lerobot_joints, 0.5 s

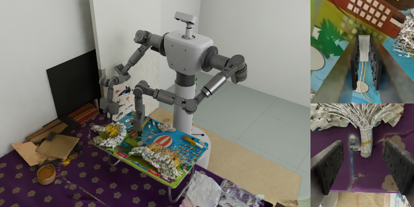R joints 117 -61 -106 -91 33 97 10, 434 -416 88, 23 2 -97, 9 -100 0, 45. L joints -148 -104 156 -62 -48 99 -10, 549 64 300, -1 0 -100, -82 -57 1, 10. Camera 1498 1049 1466, -61 -55 -56, -67 74 0
{"right_j1.pos": 117.3, "right_j2.pos": -61.1, "right_j3.pos": -106.4, "right_j4.pos": -90.9, "right_j5.pos": 32.7, "right_j6.pos": 96.5, "right_j7.pos": 10.5, "right_grip.pos": 48, "left_j1.pos": -148.2, "left_j2.pos": -103.9, "left_j3.pos": 156.3, "left_j4.pos": -62.2, "left_j5.pos": -47.9, "left_j6.pos": 99.4, "left_j7.pos": -10.3, "left_grip.pos": 11}

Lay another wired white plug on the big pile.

{"right_j1.pos": 118.2, "right_j2.pos": -61.3, "right_j3.pos": -106.5, "right_j4.pos": -90.2, "right_j5.pos": 32.7, "right_j6.pos": 97.2, "right_j7.pos": 10.3, "right_grip.pos": 46, "left_j1.pos": -155.1, "left_j2.pos": -102.0, "left_j3.pos": 141.4, "left_j4.pos": -58.4, "left_j5.pos": -40.6, "left_j6.pos": 105.8, "left_j7.pos": -26.6, "left_grip.pos": 0}
